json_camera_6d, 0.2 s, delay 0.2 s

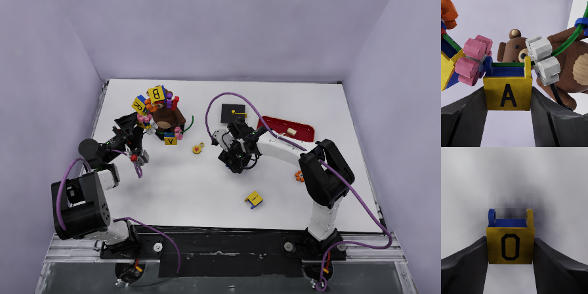R 60 68 1026, -37 31 88, 46 -76 46, 42. L -272 -88 901, 74 -61 29, 19 60 78, 43. Camera 949, 0 -52 -86
{"right": {"position": [0.060, 0.068, 1.026], "rotation": [-0.807, -0.573, -0.139, 0.459, -0.758, 0.463], "gripper": 0.042}, "left": {"position": [-0.272, -0.088, 0.901], "rotation": [0.645, 0.520, -0.559, 0.191, 0.598, 0.778], "gripper": 0.043}}

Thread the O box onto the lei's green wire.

{"right": {"position": [0.042, 0.003, 0.984], "rotation": [-0.872, -0.310, -0.379, 0.250, -0.947, 0.201], "gripper": 0.032}, "left": {"position": [-0.272, -0.088, 0.901], "rotation": [0.644, 0.520, -0.560, 0.191, 0.600, 0.777], "gripper": 0.000}}
